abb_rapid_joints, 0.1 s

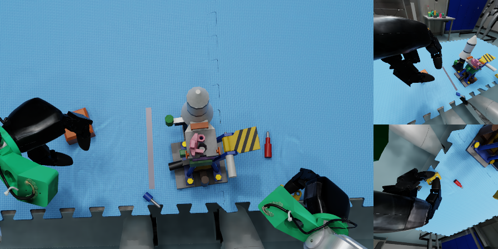R joints 1 -61 38 -33 35 52 -55, 219 -171 61, 19 46 -87, 92 -38 0, 7, tips -1 76 131, -1 92 130, -43 38 56. L joints -51 67 -49 44 -20 -53 -34, 301 199 191, -18 -33 -93, -61 78 -16, 22, tips 11 -72 132, 9 -98 133, -37 -38 67. Camera 79 29 1040, 29 -2 -96, -7 -100 0
T_ROB_R: MoveAbsJ [0.8,-60.6,37.9,-33.0,35.1,52.0,-55.1], vmax, fine, tool0;
T_ROB_R: g_MoveTo 7.0;
T_ROB_R: Set_thumb [-1.4,76.2,130.8];
T_ROB_R: Set_index [-1.2,91.6,129.5];
T_ROB_R: Set_middle [-42.9,38.4,56.2];
T_ROB_L: MoveAbsJ [-51.0,66.5,-49.3,44.0,-19.7,-53.5,-33.6], vmax, fine, tool0;
T_ROB_L: g_MoveTo 22.5;
T_ROB_L: Set_thumb [10.7,-71.5,132.2];
T_ROB_L: Set_index [9.3,-97.9,132.8];
T_ROB_L: Set_middle [-37.5,-37.6,66.7];

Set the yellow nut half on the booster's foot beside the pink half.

T_ROB_R: MoveAbsJ [0.6,-61.2,38.1,-32.4,34.4,51.1,-54.2], vmax, fine, tool0;
T_ROB_R: g_MoveTo 0.0;
T_ROB_R: Set_index [-1.2,91.7,129.6];
T_ROB_L: g_MoveTo 29.0;
T_ROB_L: Set_thumb [10.8,-72.4,132.0];
T_ROB_L: Set_index [9.3,-97.7,132.7];
T_ROB_L: Set_middle [-37.5,-37.6,66.6];
